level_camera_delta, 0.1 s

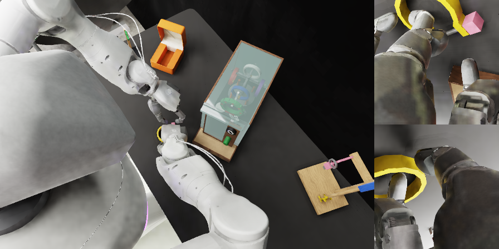R -89 935 314, -24 97 9, -36 -1 -93, 18, tips -46 -79 193, -43 -104 192, -23 -75 100, -5 -78 94, 15 -85 83. L -58 901 376, 3 96 -29, 99 1 12, 26, tips -41 80 195, -41 114 195, -17 76 102, 2 79 96, 21 80 84. Camera 948, 0 93 37, 100 0 0

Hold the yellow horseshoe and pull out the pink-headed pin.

R499503499500500500499 L500500500500500500499
